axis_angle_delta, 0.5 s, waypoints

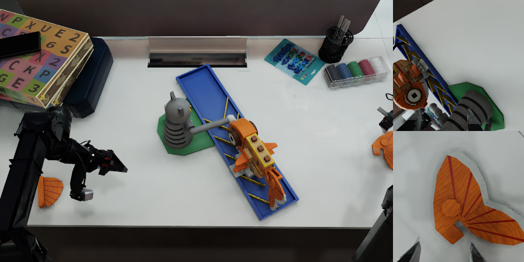R 434 -547 77, 17 -9 -98, -74 -67 -7, 40. L 308 212 167, -3 -66 -75, 34 70 -63, 36. Camera 5 1 938, 47 2 -88, 0 -100 -2

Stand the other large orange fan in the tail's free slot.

right position: 1.3 -1.0 -5.4; rotation: -0.87 -0.42 -0.26 4.2; gripper: 4.0
left position: 0.0 0.0 0.0; gripper: 3.6
